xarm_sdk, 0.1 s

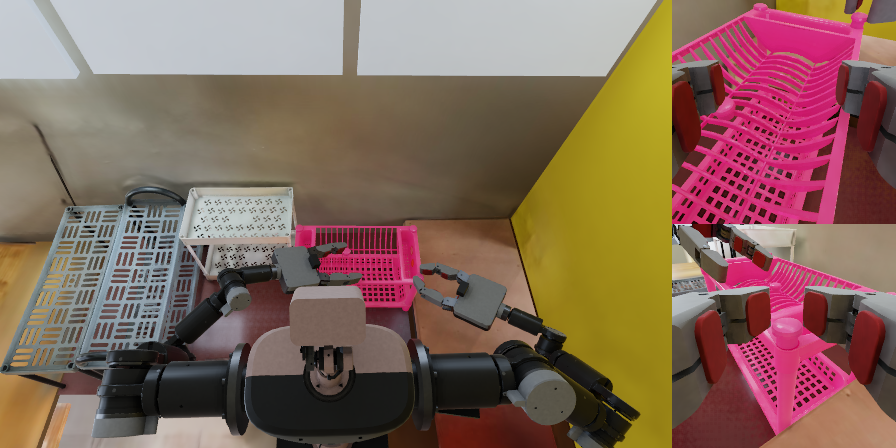R 394 -292 307, 57 79 -22, 81 -58 0, 23. L 452 -74 290, 31 -85 -42, -94 -34 0, 106. Camera -151 -4 1473, 54 -2 -84, -3 -100 0
right.set_servo_cartesian([393.8, -291.6, 306.8, -179.3, -77.4, 53.8])
right.set_gripper_position(186)
left.set_servo_cartesian([452.4, -73.7, 289.7, 179.5, -65.2, -69.5])
left.set_gripper_position(850)

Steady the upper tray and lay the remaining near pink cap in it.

right.set_servo_cartesian([393.5, -291.5, 306.6, -179.3, -77.4, 53.7])
right.set_gripper_position(183)
left.set_servo_cartesian([452.7, -73.5, 289.5, 179.5, -65.2, -69.5])
left.set_gripper_position(848)
